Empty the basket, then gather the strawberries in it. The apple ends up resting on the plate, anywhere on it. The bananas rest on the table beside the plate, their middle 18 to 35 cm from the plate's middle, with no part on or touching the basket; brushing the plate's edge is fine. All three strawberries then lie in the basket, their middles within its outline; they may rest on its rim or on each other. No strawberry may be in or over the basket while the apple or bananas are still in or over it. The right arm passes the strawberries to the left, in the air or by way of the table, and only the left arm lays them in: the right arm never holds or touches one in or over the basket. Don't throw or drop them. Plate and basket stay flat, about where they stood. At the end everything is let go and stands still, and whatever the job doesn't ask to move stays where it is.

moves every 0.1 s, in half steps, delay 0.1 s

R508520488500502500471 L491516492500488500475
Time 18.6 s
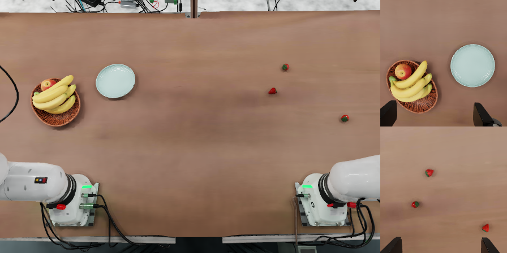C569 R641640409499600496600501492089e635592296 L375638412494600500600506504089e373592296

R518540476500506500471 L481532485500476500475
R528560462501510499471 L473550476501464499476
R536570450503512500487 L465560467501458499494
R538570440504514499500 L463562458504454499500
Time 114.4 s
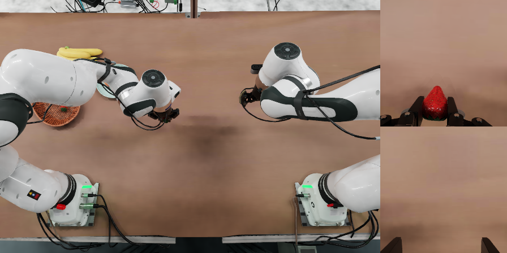C569 R565721355500600500600500501090e627589276 L466743350500600502600500506030e394597301

L400476514494496500490
L400488514494496500490
L404494513494496500490
L408496517496498498490
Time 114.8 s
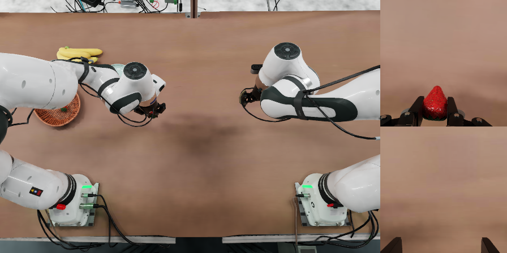C569 R565721355500600500600500501090e627589276 L452739353499600502599501511030e388593294

L409496522496498496490
L411496523496496496490
L409494524497496497490
L411494523499496496490
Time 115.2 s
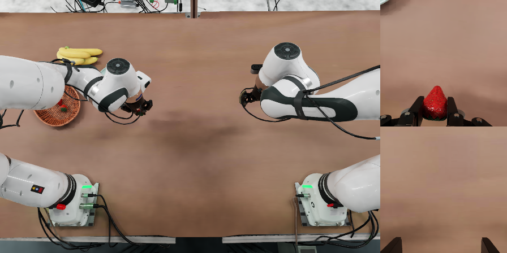C569 R565721355500600500600500501090e627589276 L438739356498600501599501514030e385592290

L411494523
L411494523499498496490
L411494523499496496490
L412494525499496496490
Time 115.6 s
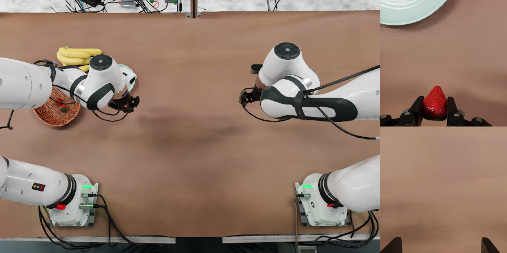C569 R565721355500600500600500501090e627589276 L425739360498600501599502517030e382591288

L412494525498496494490
L412494525498496494490
L411494526499496496490
L412494527
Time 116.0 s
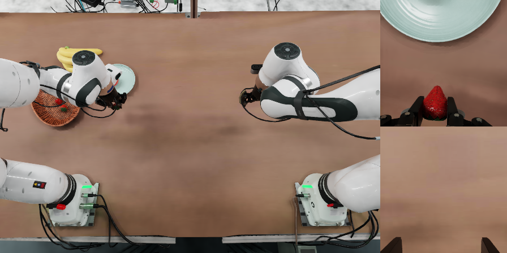C569 R565721355500600500600500501090e627589276 L409739364498600500598502521030e379590287

L413496526499498496490
L412496527499498496490
L411496526499498496490
L409496527499498496490
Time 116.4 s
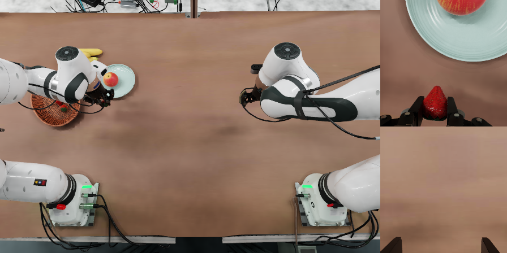C569 R565721355500600500600500501090e627589276 L396739368499600500597501525030e376590287

L409496527499498496490
L410496529500498497490
L410496532500498497490
L410496534500498497490
